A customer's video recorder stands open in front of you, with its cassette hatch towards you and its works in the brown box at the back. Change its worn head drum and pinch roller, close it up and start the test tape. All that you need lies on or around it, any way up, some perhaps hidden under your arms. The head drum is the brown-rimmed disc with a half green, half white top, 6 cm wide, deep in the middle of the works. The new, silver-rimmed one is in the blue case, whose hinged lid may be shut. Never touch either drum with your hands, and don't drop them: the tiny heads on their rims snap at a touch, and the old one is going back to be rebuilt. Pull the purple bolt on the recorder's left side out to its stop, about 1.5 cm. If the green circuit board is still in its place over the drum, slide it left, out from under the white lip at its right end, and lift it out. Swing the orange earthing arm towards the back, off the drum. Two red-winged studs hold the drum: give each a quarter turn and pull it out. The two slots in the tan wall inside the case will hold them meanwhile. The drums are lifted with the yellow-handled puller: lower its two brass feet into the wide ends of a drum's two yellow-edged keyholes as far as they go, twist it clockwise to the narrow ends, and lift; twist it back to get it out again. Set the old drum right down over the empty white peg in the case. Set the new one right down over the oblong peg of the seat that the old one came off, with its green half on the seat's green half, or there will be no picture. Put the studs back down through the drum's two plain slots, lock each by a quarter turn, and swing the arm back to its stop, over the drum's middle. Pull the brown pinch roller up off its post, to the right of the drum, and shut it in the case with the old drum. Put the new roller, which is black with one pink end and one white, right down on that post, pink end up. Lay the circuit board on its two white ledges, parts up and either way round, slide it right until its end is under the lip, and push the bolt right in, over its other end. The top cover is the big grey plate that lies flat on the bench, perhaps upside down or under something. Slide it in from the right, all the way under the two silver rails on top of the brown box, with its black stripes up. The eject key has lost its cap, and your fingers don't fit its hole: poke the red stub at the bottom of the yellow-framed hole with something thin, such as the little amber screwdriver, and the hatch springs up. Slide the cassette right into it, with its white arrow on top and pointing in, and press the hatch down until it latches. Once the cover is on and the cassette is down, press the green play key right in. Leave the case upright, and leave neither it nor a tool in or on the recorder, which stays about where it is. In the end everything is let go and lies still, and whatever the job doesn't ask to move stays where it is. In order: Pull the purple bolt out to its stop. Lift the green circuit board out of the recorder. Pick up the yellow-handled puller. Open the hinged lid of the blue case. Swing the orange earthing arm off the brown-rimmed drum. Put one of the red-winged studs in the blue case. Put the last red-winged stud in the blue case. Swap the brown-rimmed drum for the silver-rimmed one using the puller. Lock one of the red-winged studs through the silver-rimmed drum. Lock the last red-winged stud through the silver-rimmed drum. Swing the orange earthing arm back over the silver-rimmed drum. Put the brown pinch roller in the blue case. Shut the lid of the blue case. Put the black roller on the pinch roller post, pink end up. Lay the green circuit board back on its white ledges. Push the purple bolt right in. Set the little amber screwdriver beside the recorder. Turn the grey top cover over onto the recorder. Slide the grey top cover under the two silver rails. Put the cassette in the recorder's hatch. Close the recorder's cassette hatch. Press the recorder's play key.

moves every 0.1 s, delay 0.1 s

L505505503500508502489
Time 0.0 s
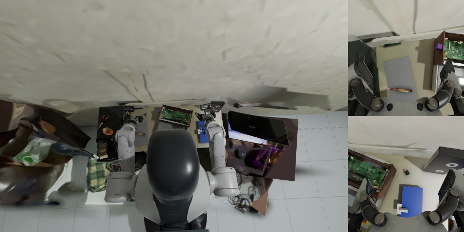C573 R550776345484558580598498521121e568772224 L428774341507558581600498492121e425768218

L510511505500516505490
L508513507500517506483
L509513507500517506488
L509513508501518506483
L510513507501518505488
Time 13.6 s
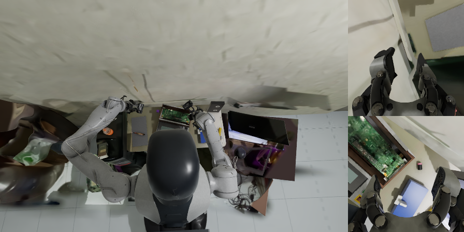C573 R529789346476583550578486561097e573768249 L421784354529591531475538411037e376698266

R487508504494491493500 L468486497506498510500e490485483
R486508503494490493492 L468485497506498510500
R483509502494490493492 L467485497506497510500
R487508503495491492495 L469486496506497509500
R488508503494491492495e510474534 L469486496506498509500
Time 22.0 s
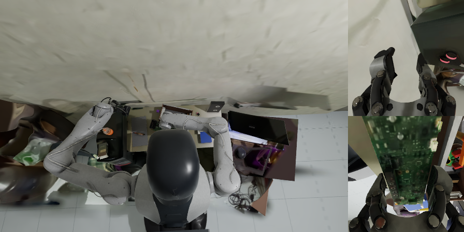C573 R483807317497600502524499597077e558723298 L391770352498587550469546417037e368688250

R498520496
R500518497
R499515497
R499512498e494499500
R499509497e494497501
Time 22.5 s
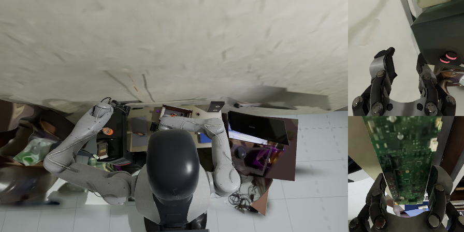C573 R482816315498600501524499597077e555726298 L391770352498587550469546417037e368688250

R500506500
R500506500
R500507499
R500508498
R499507499
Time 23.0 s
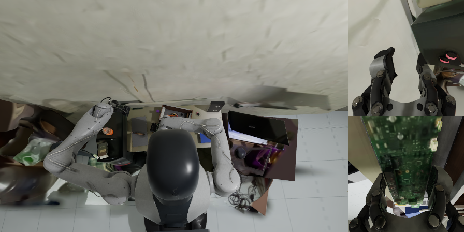C573 R482819315498600502524499597077e554726298 L391770352498587550469546417037e368688250

R499504499499500500517
R499502499499500500517
R499501498500500500515
R500501498
R500500498
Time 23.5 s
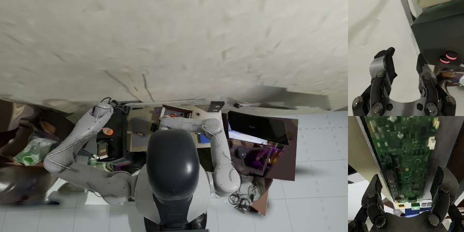C573 R482821315498600501524499597093e553726297 L391770352498587550469546417037e368688250

hold
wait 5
R502481500500499500500
R503462500
R514464506500494501493
R526477509499489501493
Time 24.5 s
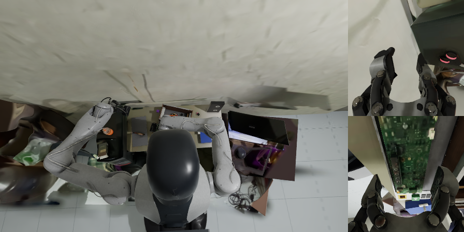C573 R483812314498600501521500598092e557723299 L391770352498587550469546417037e368688250

R533485509498489500495
R533485508498489501491
R534485507499488501492
R533487508499489501495e528480498
R533488508499488501490e526481496
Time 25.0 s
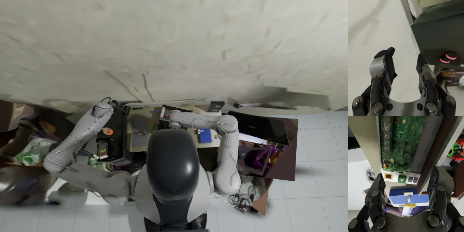C573 R499804317497600496498503600080e572715299 L391770352498587550469546417037e368688250

R535488508499487500491
R532489507499489500494
R533494507499489501489
R536498506498488502490
R534499504498490501494
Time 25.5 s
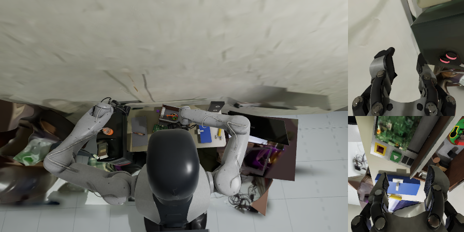C573 R515800319497600493474506596065e584709295 L391770352498587550469546417037e368688250

R532503503499490501492
R533506502499488502493
R534508501498489502495
R534509501498490502493
R535509501498489502494
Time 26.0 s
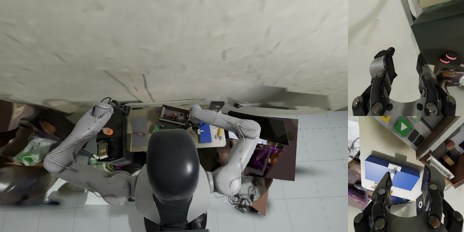C573 R532803321496599490452507588054e595708289 L391770352498587550469546417037e368688250

R533509501498490502500
R536508503499489501500
R539507505499488501500e501471500
R536506504499489501500e503483497
R535507504499489501500
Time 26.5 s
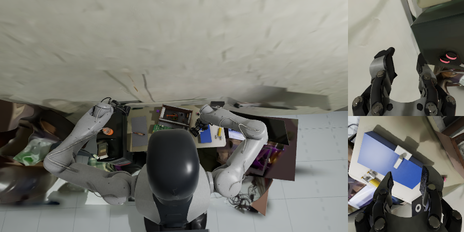C573 R548808320494599485434507575050e600700286 L391770352498587550469546417037e368688250

R535508503499489502500
R534508503499490502500
R534508502499489502500e496486502
R536508503499488502500e493486504
R537507504499489501500
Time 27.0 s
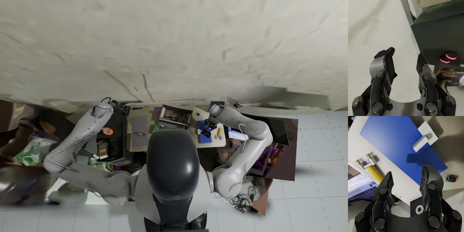C573 R565813321492598481418504558050e602697285 L391770352498587550469546417037e368688250

R535508504499489502500
R535508503499488502500
R532508502499490501500
R520505501499495500500
R516504501499495500500
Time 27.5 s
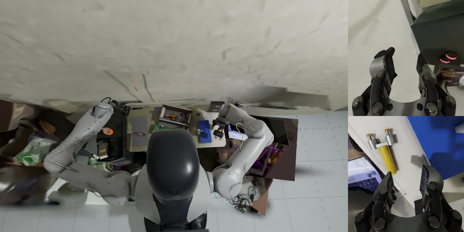C573 R581817322492597478409502540050e601696285 L391770352498587550469546417037e368688250

R515504502499494501500
R516505501499495501500
R513504501500496500500
R511503501500496500500
R508502501500497501500
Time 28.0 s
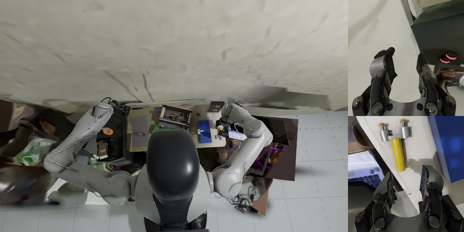C573 R588819322493597476405501532050e601698286 L391770352498587550469546417037e368688250

R507501501500498500500
R506501500499498500500
R507502500499498500500
R507502501500497500500
R504501501
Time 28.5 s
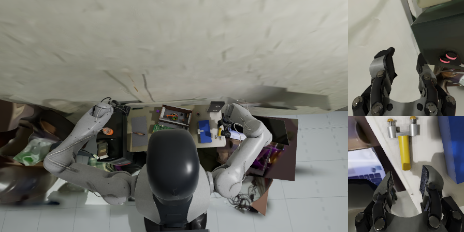C573 R591820322493597475404500527050e601699286 L391770352498587550469546417037e368688250

hold
hold
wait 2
R499510500
R498518499
R497519498499499500500
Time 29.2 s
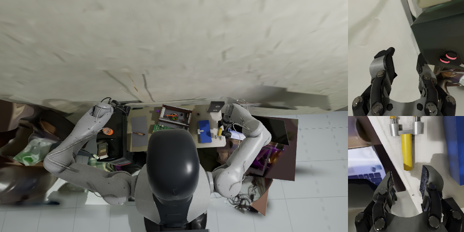C573 R592822322494597476403500526050e600700286 L391770352498587550469546417037e368688250

R497516499
R497513499500499501500
R498507499
R499505500
R499506501
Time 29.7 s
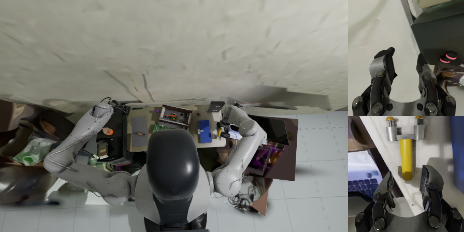C573 R591829321494596475403500525050e598706288 L391770352498587550469546417037e368688250

R498507501
R498507501
R498507501
R498506500
R498503500500500500460
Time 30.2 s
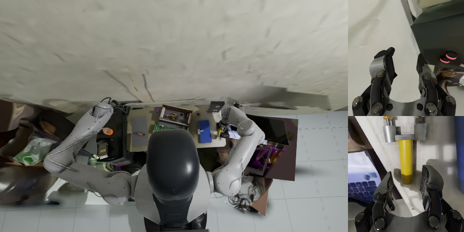C573 R591832321494597475403500525050e597708289 L391770352498587550469546417037e368688250

R498501501500500500460
R499500502501500500463
R499500501501500500479
R499500501500500500479
R500500500500500500479
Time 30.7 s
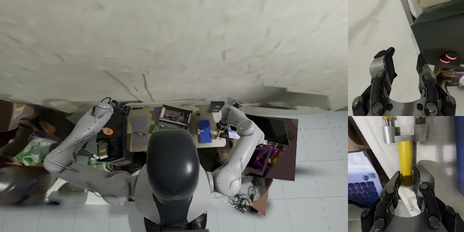C573 R591833321494597475403500524021e596708289 L391770352498587550469546417037e368688250

hold
hold
hold
hold
R499485500
R499470500
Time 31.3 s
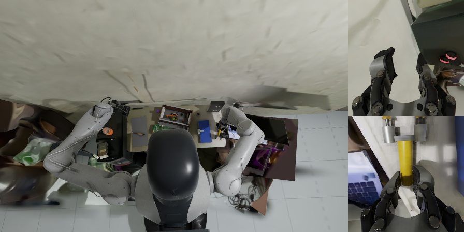C573 R591832321494597475403500524021e597707288 L391770352498587550469546417037e368688250

R500471503
R495472504503501504490 L508499496497498497505
R490468503504502506490 L516498492493496494505
R488464504505503507490 L520496493492495493500
R491475504504502505490 L513496497496496496500
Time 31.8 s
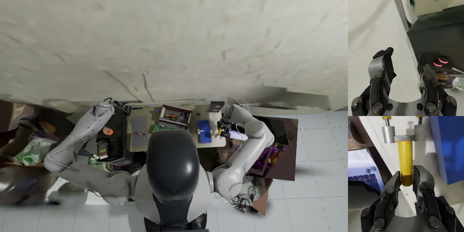C573 R587817321488597478403494525021e603696284 L396771349501590543475542413041e369688251

R491475503504502505490 L513497497496496496500e505489508
R489470503504502506490 L518498493493495494500e507487510
R487465505505502507490 L518496493492495494500
R491475503504502504490 L511497495495496496500
R490476503504502505490e514495480 L511498495495496496508
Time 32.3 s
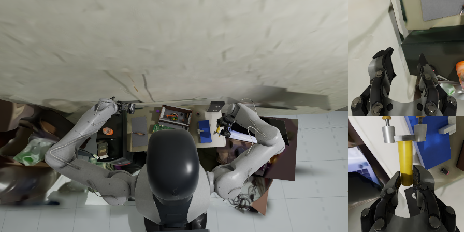C573 R581803323478596486406482528021e610688275 L404770346507594533487533407041e371684256

R487471503505502507490e516496476 L517498493493495494508
R484465505506503508490 L519497493492495494505e509488511
R489475504504502506490 L512497496495497496500e508488508
R485479504505502507490 L512497495494496496500
R477477504507503510490 L519498491491493493500
